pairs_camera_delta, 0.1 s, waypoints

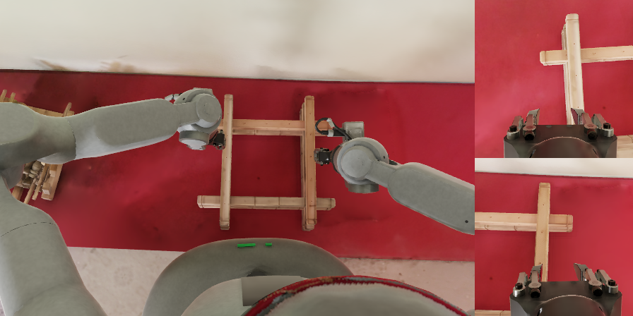R 237 -12 1118, -2 -7 100, 100 -4 2, 49. L -77 -29 1117, 0 19 98, 100 7 -2, 50. Camera 1247, 0 -27 -96

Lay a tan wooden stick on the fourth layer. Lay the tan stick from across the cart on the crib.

R: position x=+77 y=-2 z=-26 rotation rx=+0.2 ry=-1.1 rz=-4.8 grip=+11 | L: position x=-68 y=+3 z=-26 rotation rx=+9.4 ry=+3.0 rz=+5.2 grip=+10
